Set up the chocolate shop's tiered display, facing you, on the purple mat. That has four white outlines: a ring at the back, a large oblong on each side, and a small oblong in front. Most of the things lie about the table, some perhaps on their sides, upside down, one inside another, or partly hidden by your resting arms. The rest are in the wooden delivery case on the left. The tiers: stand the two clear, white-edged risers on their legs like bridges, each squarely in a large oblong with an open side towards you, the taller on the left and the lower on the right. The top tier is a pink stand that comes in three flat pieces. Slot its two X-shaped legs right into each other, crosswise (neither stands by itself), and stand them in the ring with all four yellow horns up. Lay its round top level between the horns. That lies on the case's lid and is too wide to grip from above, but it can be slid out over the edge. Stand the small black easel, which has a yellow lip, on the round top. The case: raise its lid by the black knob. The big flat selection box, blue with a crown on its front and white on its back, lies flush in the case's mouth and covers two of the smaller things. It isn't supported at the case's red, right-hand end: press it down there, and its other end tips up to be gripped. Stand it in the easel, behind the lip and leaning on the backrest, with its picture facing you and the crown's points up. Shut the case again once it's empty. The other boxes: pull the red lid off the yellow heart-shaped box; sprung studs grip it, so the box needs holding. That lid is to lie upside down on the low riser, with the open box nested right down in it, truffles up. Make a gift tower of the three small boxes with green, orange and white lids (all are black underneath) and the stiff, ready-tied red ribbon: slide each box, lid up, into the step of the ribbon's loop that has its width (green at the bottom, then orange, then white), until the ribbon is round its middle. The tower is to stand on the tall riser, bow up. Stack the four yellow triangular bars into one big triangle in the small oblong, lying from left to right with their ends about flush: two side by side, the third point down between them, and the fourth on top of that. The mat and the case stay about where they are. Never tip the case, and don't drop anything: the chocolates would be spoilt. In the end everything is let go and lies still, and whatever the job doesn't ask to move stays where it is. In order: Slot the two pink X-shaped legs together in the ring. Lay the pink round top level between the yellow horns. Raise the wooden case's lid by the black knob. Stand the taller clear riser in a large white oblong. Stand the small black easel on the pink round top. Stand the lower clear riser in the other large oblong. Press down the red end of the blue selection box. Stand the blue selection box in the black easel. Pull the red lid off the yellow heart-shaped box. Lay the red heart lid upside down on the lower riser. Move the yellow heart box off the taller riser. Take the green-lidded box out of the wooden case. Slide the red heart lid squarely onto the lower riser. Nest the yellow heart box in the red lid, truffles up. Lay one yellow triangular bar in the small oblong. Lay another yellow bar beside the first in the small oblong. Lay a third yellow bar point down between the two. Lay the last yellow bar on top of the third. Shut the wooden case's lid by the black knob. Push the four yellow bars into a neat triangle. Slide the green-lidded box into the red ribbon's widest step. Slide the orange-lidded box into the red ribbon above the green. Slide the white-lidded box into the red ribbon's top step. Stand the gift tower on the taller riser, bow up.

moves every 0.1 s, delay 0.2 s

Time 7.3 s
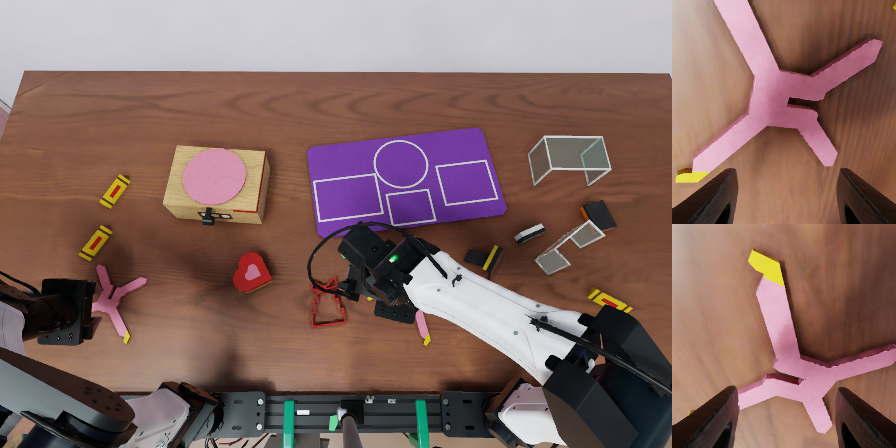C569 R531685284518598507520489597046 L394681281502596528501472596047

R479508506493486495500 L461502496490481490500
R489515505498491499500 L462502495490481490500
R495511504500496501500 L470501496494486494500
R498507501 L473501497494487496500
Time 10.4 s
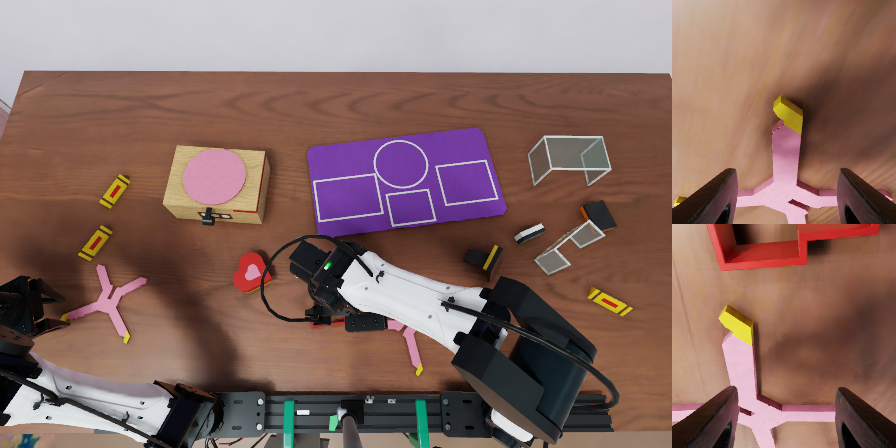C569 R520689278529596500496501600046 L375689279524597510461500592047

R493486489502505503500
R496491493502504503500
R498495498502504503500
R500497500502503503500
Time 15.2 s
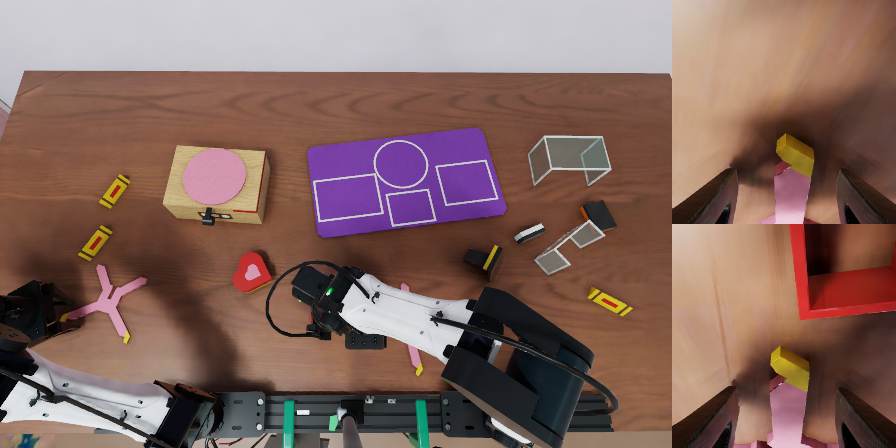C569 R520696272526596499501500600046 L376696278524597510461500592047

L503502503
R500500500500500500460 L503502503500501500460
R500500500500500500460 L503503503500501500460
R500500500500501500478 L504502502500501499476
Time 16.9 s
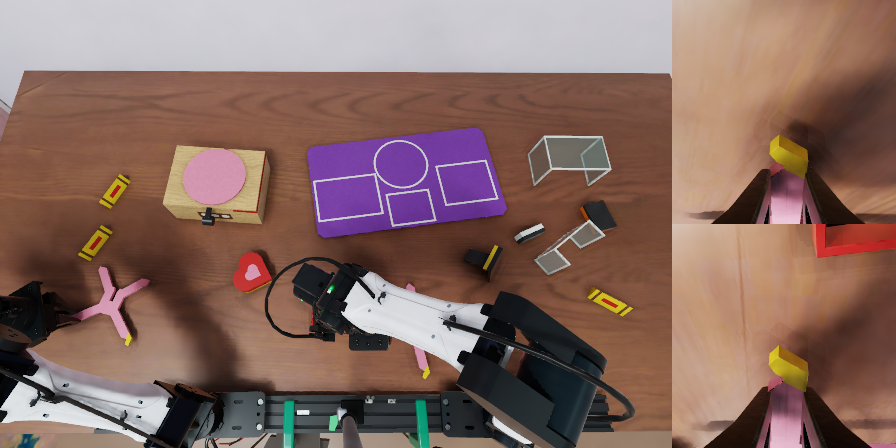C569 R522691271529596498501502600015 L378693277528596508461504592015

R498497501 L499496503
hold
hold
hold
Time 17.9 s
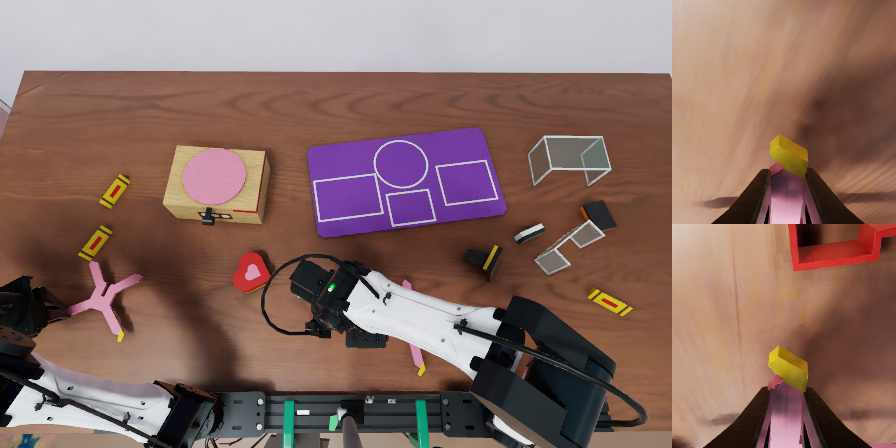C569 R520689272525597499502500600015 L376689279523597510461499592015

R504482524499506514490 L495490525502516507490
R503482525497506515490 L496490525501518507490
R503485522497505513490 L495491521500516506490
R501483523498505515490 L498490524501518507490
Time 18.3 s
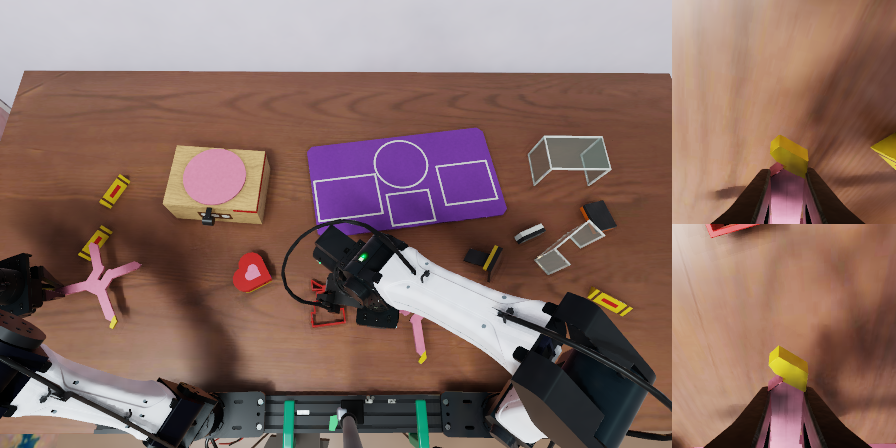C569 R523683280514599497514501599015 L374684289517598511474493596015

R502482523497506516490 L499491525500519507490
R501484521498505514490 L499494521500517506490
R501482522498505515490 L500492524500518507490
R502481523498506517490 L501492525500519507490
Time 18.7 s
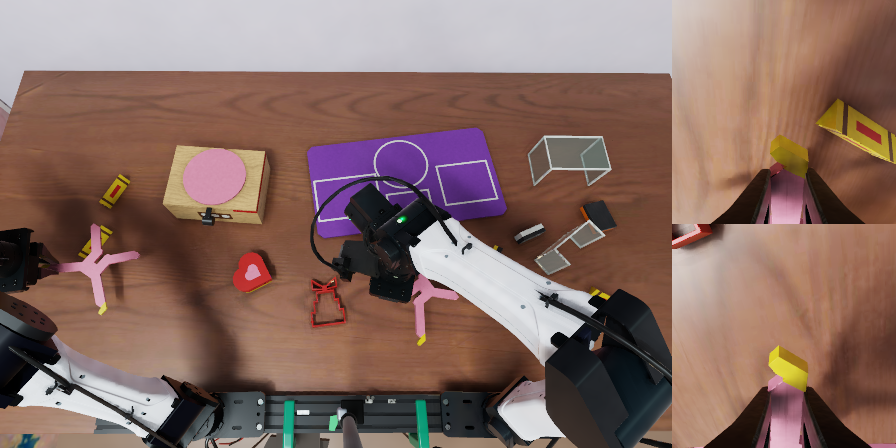C569 R526678290499600496524505597015 L373678299509599512492488599016

R502483521498505515490 L501493522500516506490
R501481522498505516490 L503493525500517506490
R500479523498505517490 L505492526499518507490
R500482522498505516490 L504494523499517506490
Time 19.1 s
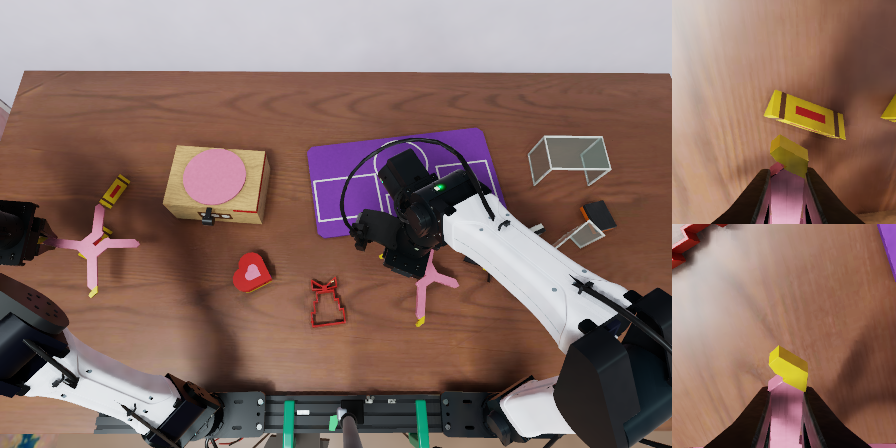C569 R528672298484599496532509594015 L374672308503599515510485598016

R500484522497506516490 L506495525499518507490
R500485523496506517490 L507495525499518507490
R500489522496506516490 L506496523498517506490
R500491523496506516490 L509495525499517507490
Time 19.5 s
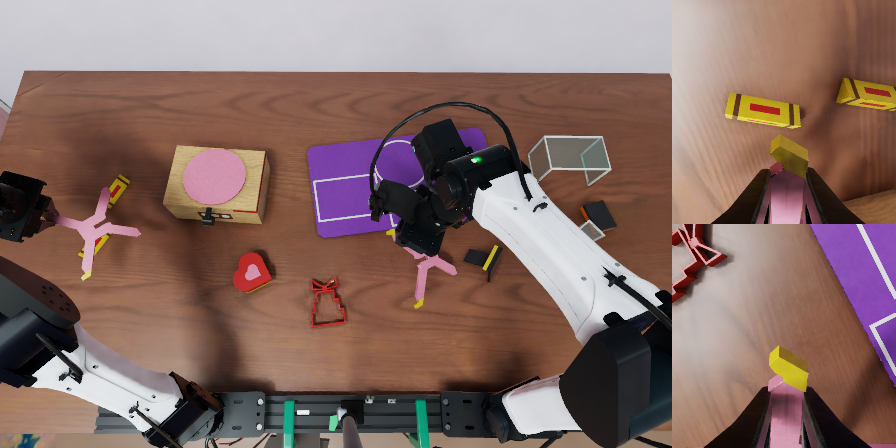C569 R530664306469595499539514591015 L376665318497598519527483595016

R499490523495506517490 L510494526499518507490
R499491523496506516490 L510496523498517507490
R500494524496506517490 L511493525499517507490
R500496524496506518490 L512493525499517508490
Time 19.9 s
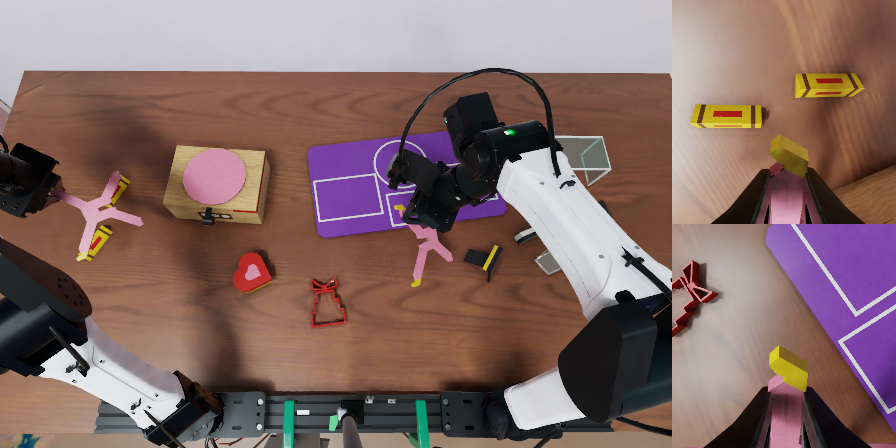C569 R532658315455590502545521587015 L381659327492597522544483588016

R500499523495506517490 L512495523499516508490
R500502523495507517490 L514494524499517508490
R500504526496508518490 L516492524499517508490
R500505526496508517490 L515492523499517508490
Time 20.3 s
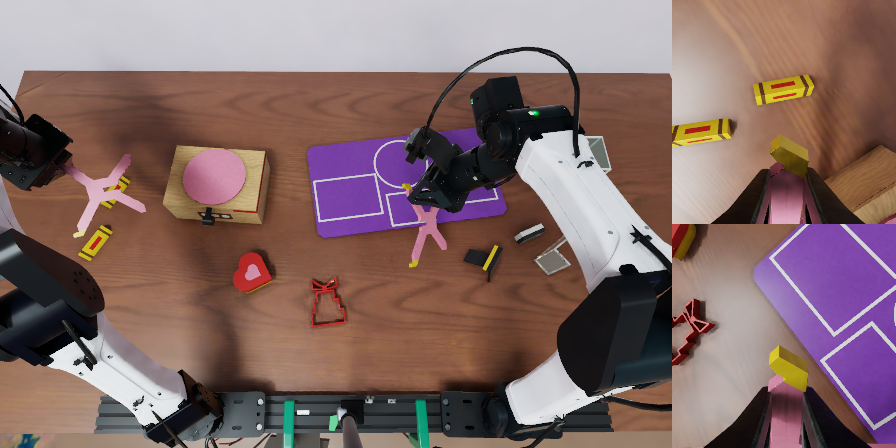C569 R535656323443582504548529582015 L386652336488595528560484579016

R501506527495508518490 L517493523499517509490
R501506528496509519490 L518493523499517509490
R501507527496509518490 L518494522499516509490
R502507525494509518490 L520493522500516509490
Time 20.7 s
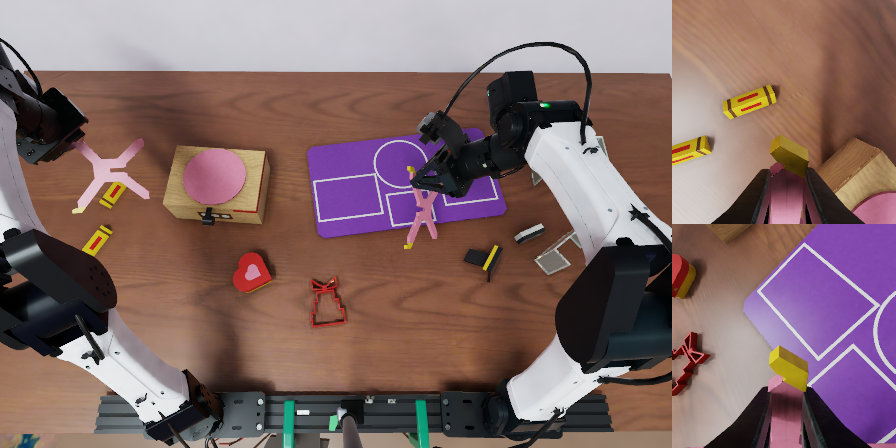C569 R536656331433573509551537578015 L394644344485593534573487567016

R501507526494508519490 L521492521500516509490
R502507526495508519490 L521492520500516509490
R503507526494509519490 L522490520500516510490
R503507525494509519490 L523491519500516510490
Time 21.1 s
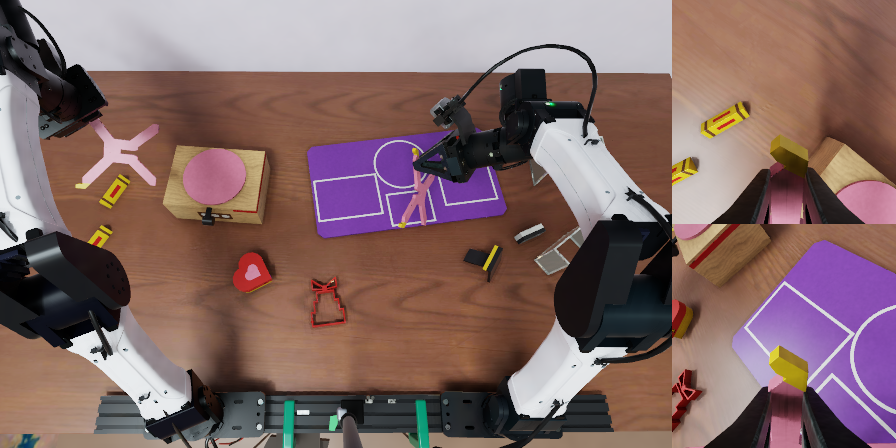C569 R538657340424562516552545573015 L402637351483590541584491554015

R504508524493508519490 L523492519500516510490
R504509523491508519490 L526493519500516510490
R505511523491508520490 L527494519500516511490
R505509522491508519490 L526496519500515511490
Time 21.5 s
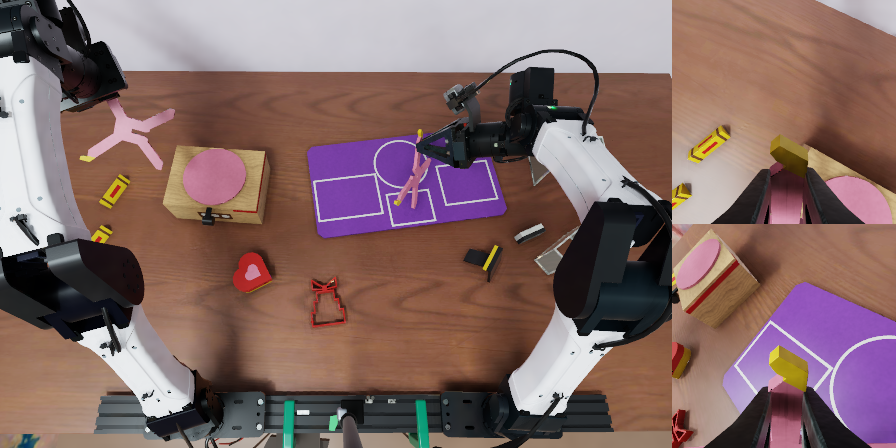C569 R541658350417550525552551568015 L412629357483585549592496539015

R505511520489508520490 L527501521501515511490
R505516518487508520490 L528505523501515511490
R505522514485507520490 L527508524501515511490
R506528511481507520490 L528513525501515511490
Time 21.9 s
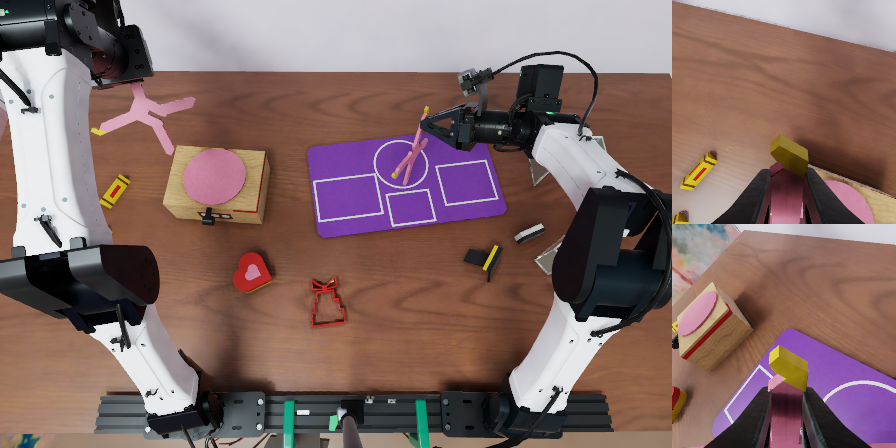C569 R543655361413535535550555567015 L424623362484581557597503523015

R507530511481507520490 L529517527502514511490
R507530512480507520490 L530522527501514511490
R505531504479505516490 L520528517497510509490
R503536496479502511490 L520529516498510509490
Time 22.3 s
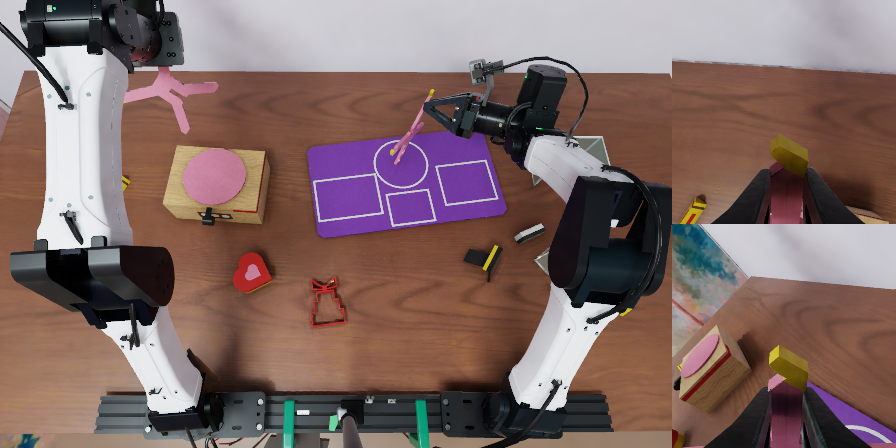C569 R545655370412519543545561565015 L435620370487574566599510509015

R501538493484500507490 L523531518499510510490
R501538493489500504490 L531530518499512511490
R502536493491500503490 L525524513499510509490
R502532492492500502490 L525524512500510509490
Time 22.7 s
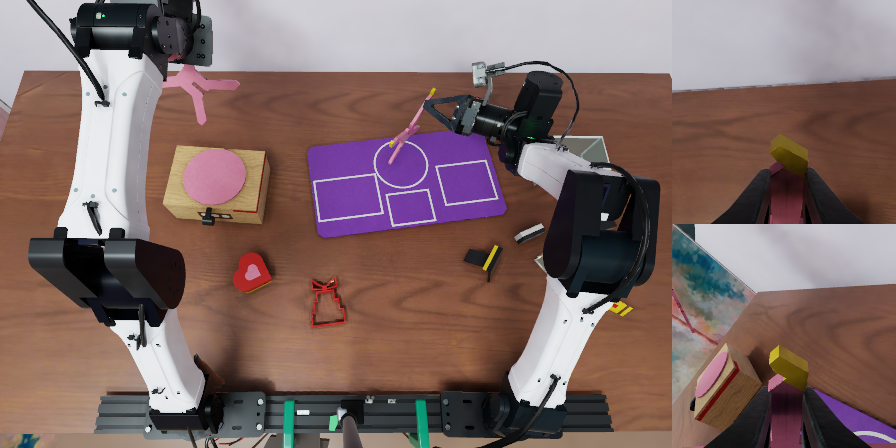C569 R546658372412515544541571557015 L445623376490570571599517498015

R502527493493499502490 L526527512500510510490
R502525493494499501490 L532526512501511511490
R501525494494499501490 L527522509500509510490
R502525494494500501490 L528522507500509510490
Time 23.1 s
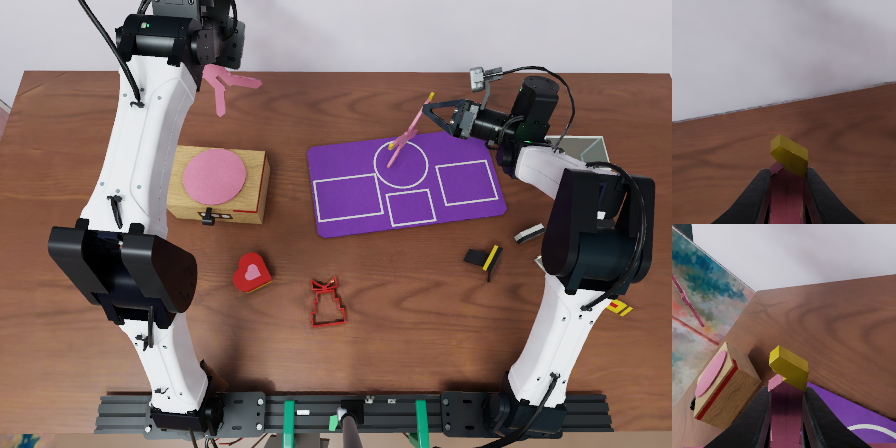C569 R546660372411516544540573555015 L455626380494565576597523488015

R501521494495500501490 L529523508502509510490
R501513496497500501490 L534527508502510511490
R500504498 L527526504500509510490
L528523502501509510490
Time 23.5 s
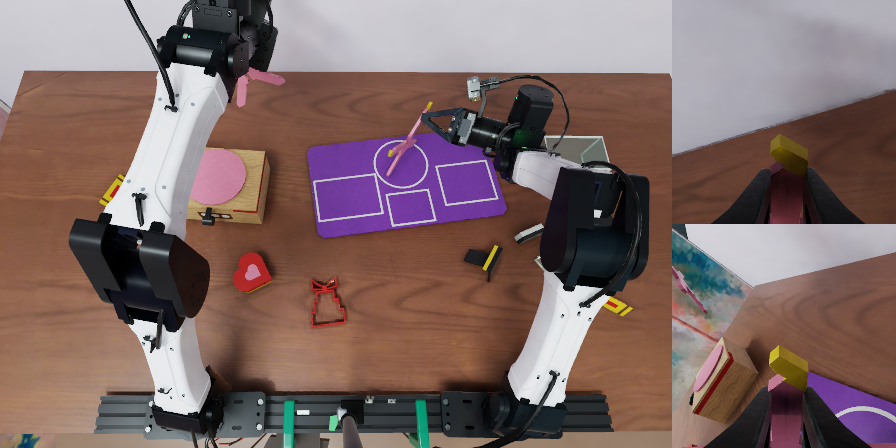C569 R546666370411517543540576551015 L467627383498559580593530480015

L529524502502509510490
L535524501503509510490
L529521500502508509490
L529521498503508509490
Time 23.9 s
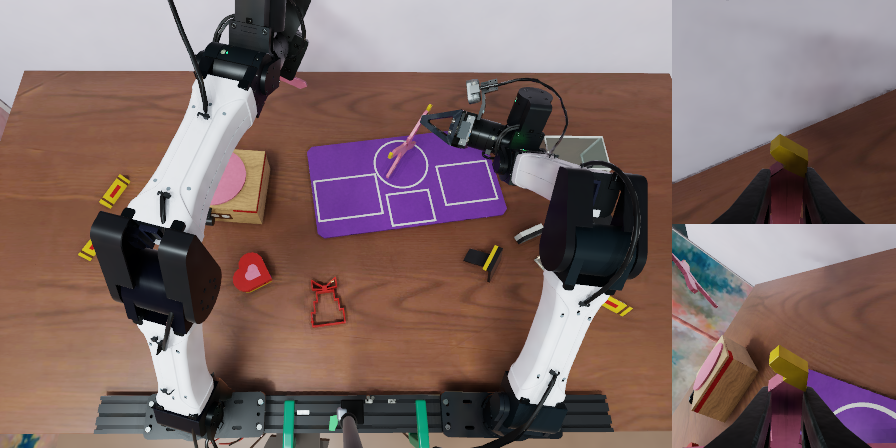C569 R546667370411517543539576551015 L479630384503555584589537472015

L529522497504508510490
L533523494504509511490
L527519494502507510490
L527516492503507509490
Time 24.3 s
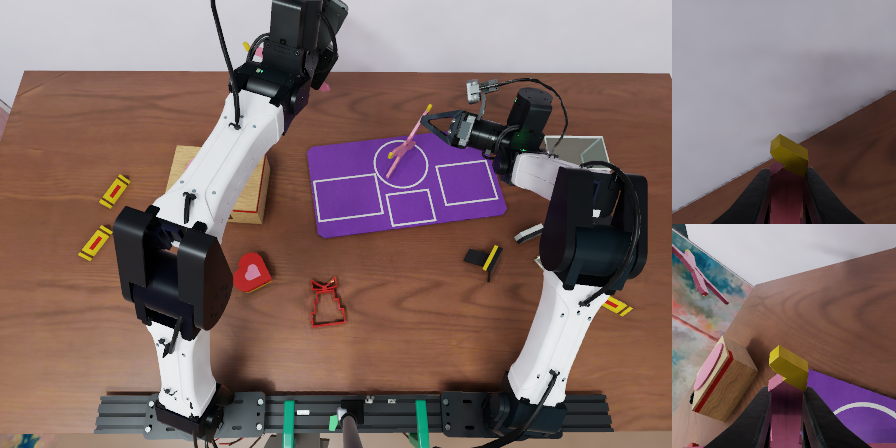C569 R546667370411517543539577551015 L492632384509549587584544467015

L528516492505507509490
L533520489505508510490
L526518490504507509490
L526516488504507509490
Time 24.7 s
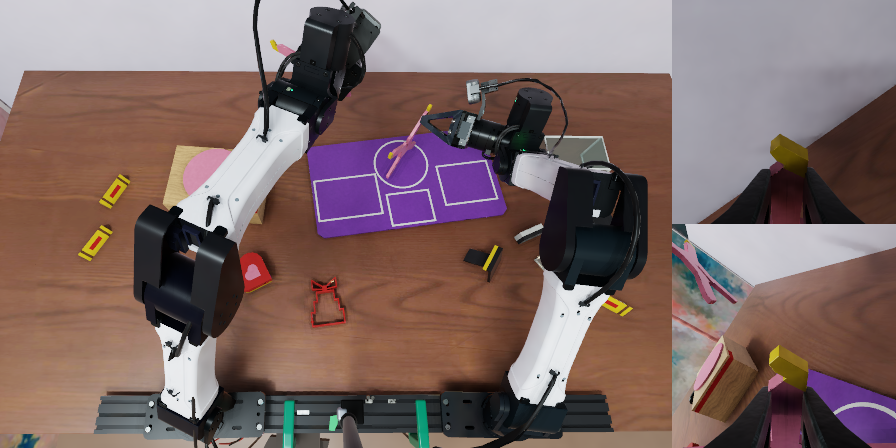C569 R546667370411517543539577551015 L503634382515543589578550462015

L526516487505506509490
L531516484506507509490
L525515485505506508490
L524516483505506508490
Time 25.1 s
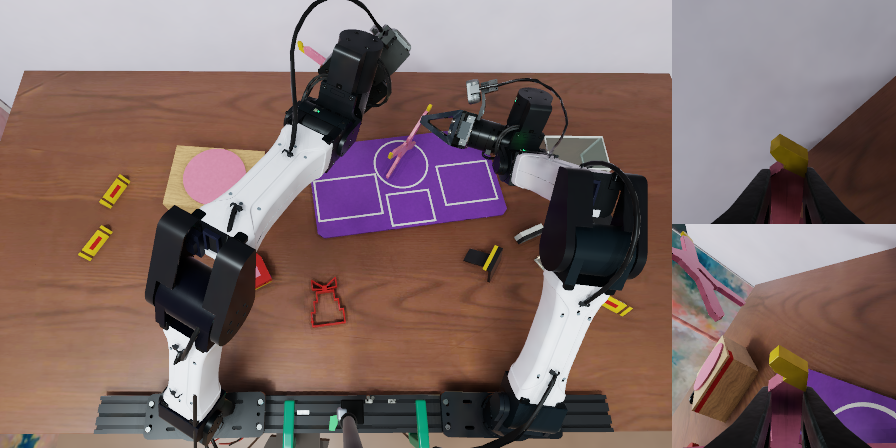C569 R546667370411517543539577551015 L515636378521537590572556459015

L523515482506506508490
L527514479507506509490
L522512482505505508490
L521511480506505508490
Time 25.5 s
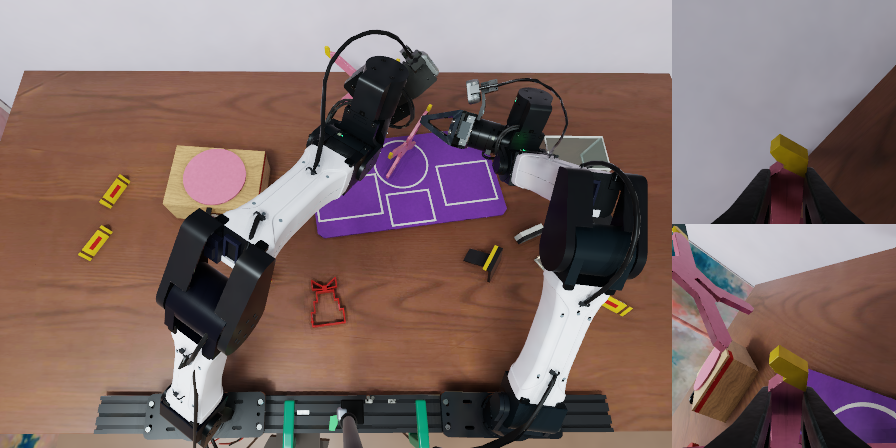C569 R546667370411517543539577551015 L526638373528531591566562458015

L521511478507505507490
L524513474508506508490
L519512477506505507490
L518510476506505507490
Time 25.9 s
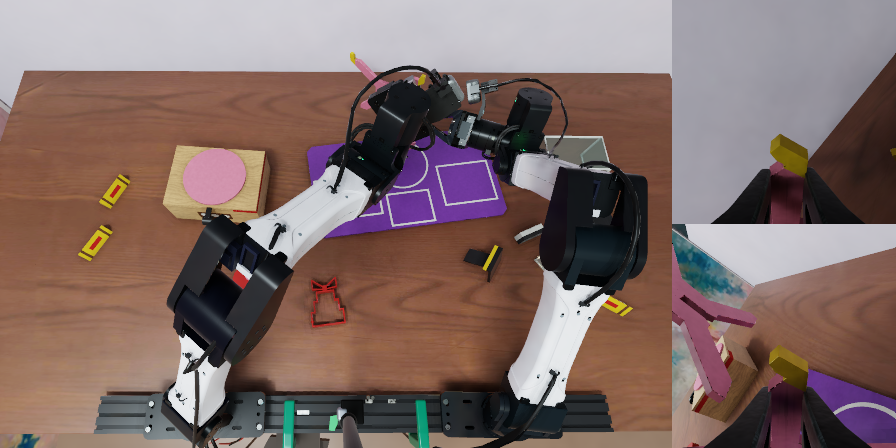C569 R546667370411517543539577551015 L536639366534525591561567458015

L517509475507505507490
L518509474508505507490
L517508475507504507490
L507515485504502506490
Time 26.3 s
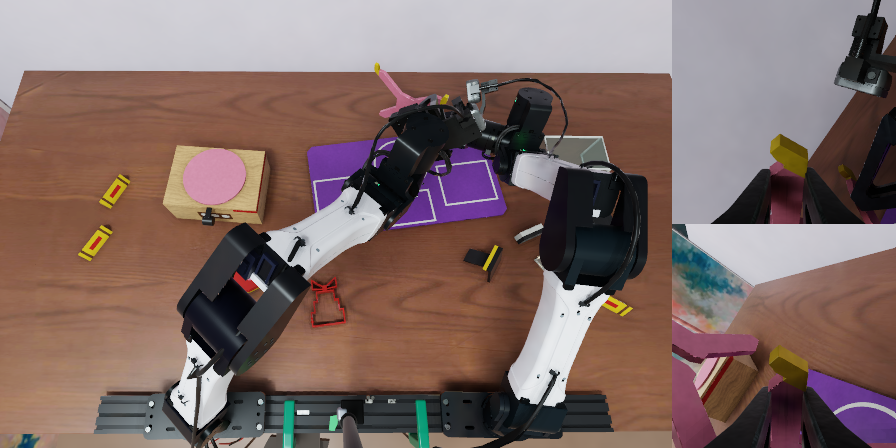C569 R546667370411517543539577551015 L545640358541519589556572459015

L498521494502500505490
L492525500501498505490
L492528501500498505490
L493531502499498505490
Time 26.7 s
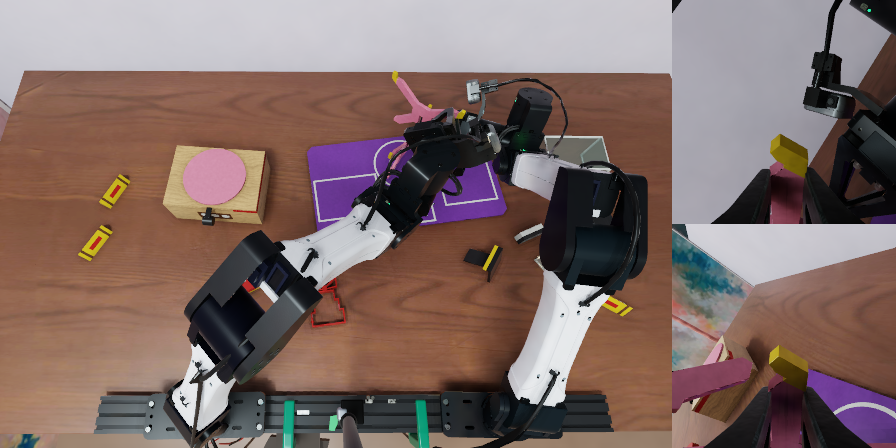C569 R546667370411517543539577551015 L550641352545514588553575461015

L494534502498498506490
L494537502497499506490
L494540502497499506490
L495540502497499506490
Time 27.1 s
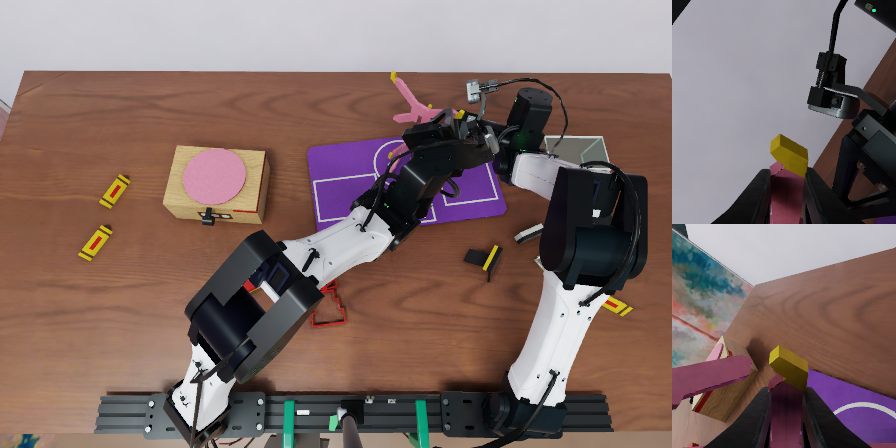C569 R546667370411517543539577551015 L550641352544512589555575463016

L495537502497499506490
L494534502497499506490
L494530502498499506490
L494529502498499506490
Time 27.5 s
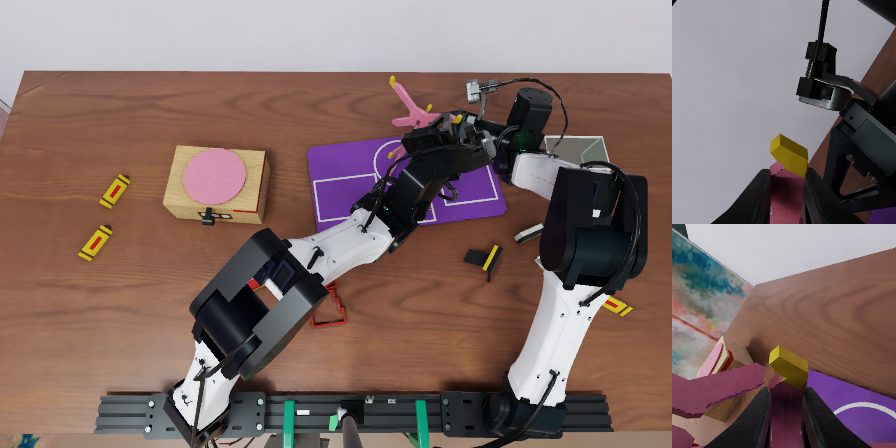C569 R546667370411517543539577551015 L550644352544513589554575462016

L494530502498499506490
L494530502497499506490
L495527501497499506490
L497515501499499503490
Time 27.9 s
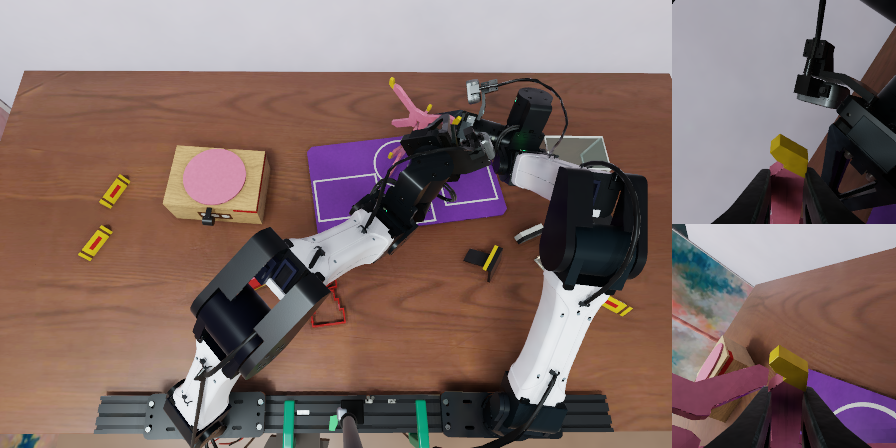C569 R546667370411517543539577551015 L549646352544513589553576462015

L498504501
L498499501
L499499501
hold
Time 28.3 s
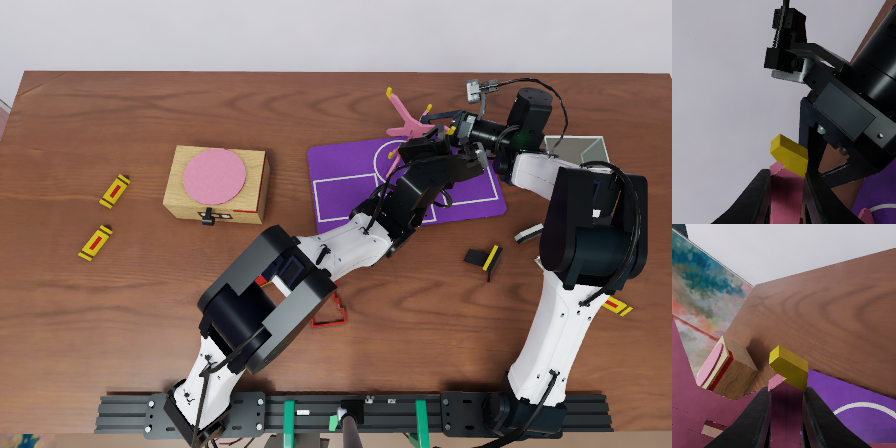C569 R546667370411517543539577551015 L549652352543517589550577461015

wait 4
R501503500 L498504501
R502506501 L497509501
R502509500 L496515501
R502513500498500501490 L495520501
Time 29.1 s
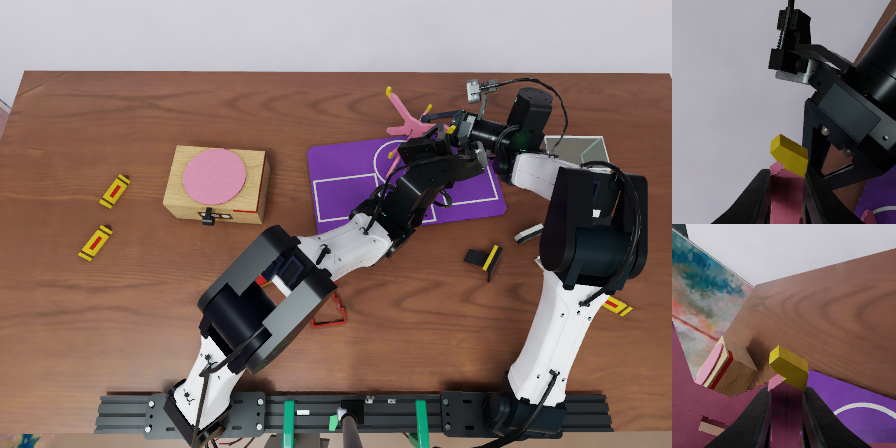C569 R546666370411517543539576551015 L549651352543515589551577462015

R502514499 L496515502
R502515499497500501490 L497509502
R502516499496500501490 L498502501
R502516499496500501490
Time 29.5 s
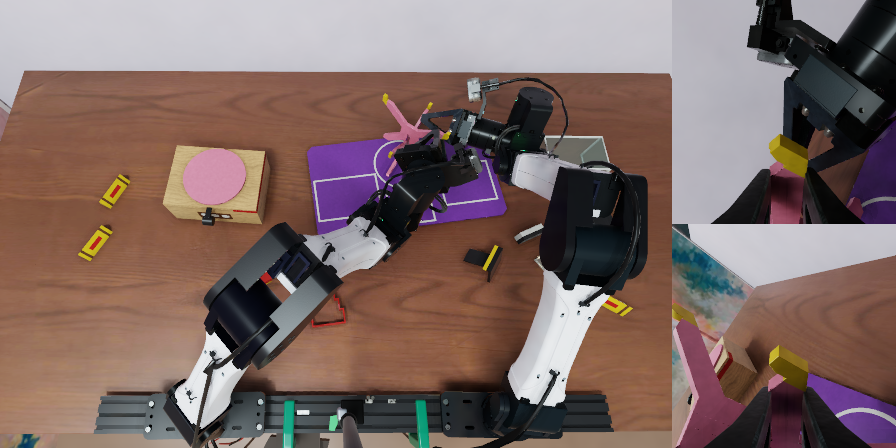C569 R546666370411516543539575553015 L548656352543516589551577462015

R502516499496500501490 L498506501
R502516499496500501490 L499510501
R502513499497500501490 L499510501
R501507499 L500513501
